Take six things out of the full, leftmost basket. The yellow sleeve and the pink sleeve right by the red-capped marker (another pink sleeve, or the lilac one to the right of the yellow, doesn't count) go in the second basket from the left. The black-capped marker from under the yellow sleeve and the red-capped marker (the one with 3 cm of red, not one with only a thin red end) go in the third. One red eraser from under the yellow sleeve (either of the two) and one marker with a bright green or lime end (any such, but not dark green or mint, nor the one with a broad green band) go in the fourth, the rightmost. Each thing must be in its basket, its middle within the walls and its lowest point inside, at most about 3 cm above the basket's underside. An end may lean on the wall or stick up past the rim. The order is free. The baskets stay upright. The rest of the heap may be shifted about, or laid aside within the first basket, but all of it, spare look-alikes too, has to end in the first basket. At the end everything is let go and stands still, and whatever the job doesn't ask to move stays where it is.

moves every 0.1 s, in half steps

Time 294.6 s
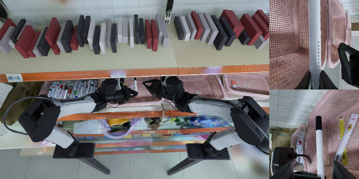C556 R512673372428534560542591498045 L501683364581544539546412505011

L526468508507504487490
L520470508507504490490
L517470508506504491490
L516474507507502493490
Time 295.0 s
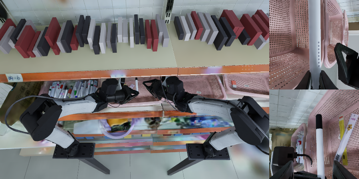C556 R512673372428534560542591498045 L502683364582543538544410505011

L514474508506502494490
L513476507506502494490
L510480507506502494490
L506488503
